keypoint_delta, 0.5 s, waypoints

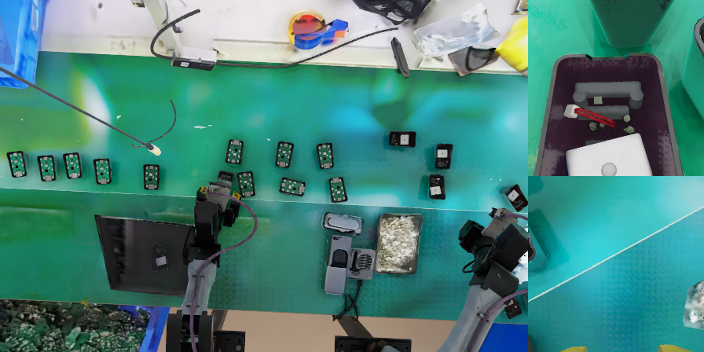R 537 1323 -47, 19 89 41, 87 4 -49, 26. L -108 1456 50, 16 70 70, 97 0 -22, 63. Camera 1489, 1 100 7, 100 -1 0

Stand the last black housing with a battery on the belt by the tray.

R508486457502507489507504480 L500493505496495506504495502
